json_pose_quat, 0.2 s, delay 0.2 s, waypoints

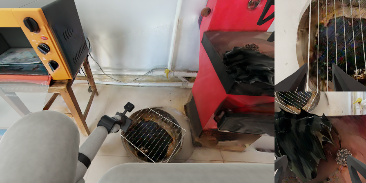R 503 -335 713, 21 27 -94, 97 -15 18, 89. L 500 124 197, 48 -38 -79, -62 -78 0, 38. Base. Camera 64 61 878, 71 2 -70, 1 -100 -1
{"right": {"position": [0.503, -0.335, 0.713], "rotation": [0.030, -0.739, -0.651, -0.171], "gripper": 0.089}, "left": {"position": [0.500, 0.124, 0.197], "rotation": [0.106, 0.893, -0.312, 0.306], "gripper": 0.038}, "base": [0.000, 0.000, 0.000]}

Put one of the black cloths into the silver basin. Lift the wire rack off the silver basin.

{"right": {"position": [0.504, -0.333, 0.707], "rotation": [0.033, -0.738, -0.652, -0.172]}, "left": {"position": [0.499, 0.125, 0.193], "rotation": [0.106, 0.894, -0.311, 0.304], "gripper": 0.039}, "base": [0.000, 0.000, -0.001]}
